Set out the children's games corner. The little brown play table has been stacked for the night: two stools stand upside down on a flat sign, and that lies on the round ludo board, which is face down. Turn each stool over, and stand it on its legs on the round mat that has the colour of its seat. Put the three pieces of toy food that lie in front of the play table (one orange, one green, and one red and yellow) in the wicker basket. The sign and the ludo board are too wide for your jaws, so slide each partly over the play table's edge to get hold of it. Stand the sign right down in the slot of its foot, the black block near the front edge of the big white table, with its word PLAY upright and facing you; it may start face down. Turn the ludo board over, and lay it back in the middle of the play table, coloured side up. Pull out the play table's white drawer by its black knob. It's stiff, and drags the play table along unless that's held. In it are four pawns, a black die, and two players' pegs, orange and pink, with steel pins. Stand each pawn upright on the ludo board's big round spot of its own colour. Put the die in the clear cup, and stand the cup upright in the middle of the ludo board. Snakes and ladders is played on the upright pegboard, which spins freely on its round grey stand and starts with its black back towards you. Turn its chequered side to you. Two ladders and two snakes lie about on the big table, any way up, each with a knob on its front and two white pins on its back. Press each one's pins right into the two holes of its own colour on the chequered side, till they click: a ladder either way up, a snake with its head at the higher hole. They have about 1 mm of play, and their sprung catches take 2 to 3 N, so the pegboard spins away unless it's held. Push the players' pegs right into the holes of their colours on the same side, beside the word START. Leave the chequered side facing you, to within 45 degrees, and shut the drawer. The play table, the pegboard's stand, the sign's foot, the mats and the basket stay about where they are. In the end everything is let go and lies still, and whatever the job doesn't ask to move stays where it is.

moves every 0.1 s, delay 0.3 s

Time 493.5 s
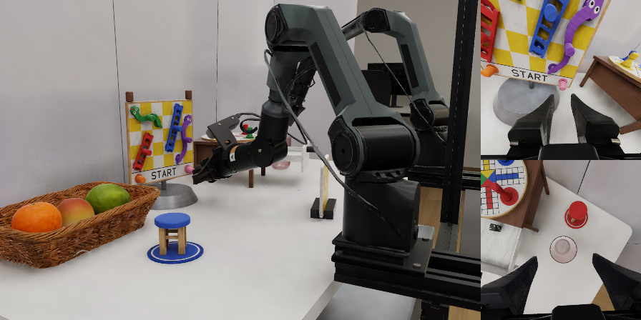C510 R534537597463593498493499600099 L475556506434532567563476574029

R503505501
R503505501
R502505500
R502504500
R501503499
R501502499
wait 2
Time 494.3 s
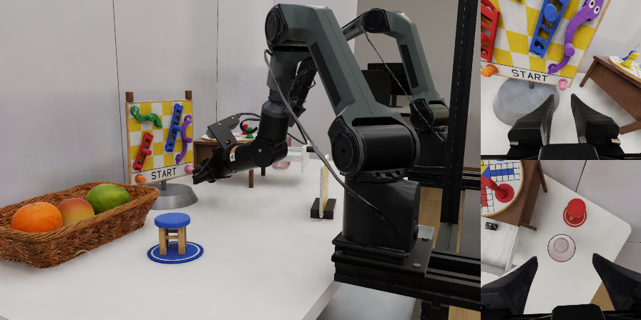C510 R535538598464593499494499600099 L475556506434532567563476574029

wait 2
R497510499
R494521497
R492528497
R490529496
R488524496
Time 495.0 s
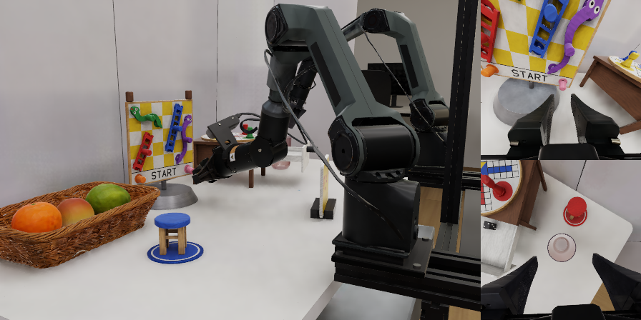C510 R535540598464593499494499600099 L475556506434532567563476574029

R488520497
R488515497
R489513497
R492507497
R494503497
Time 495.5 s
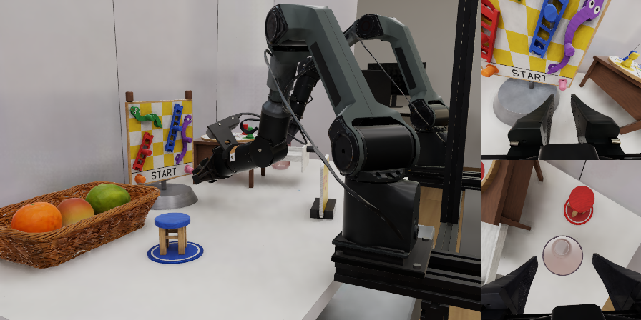C510 R533552597466594500495499600099 L475556506434532567563476574029

R496500497
R496499497
R496499497499499501495
R496499497499499501495
R496499498499500501492
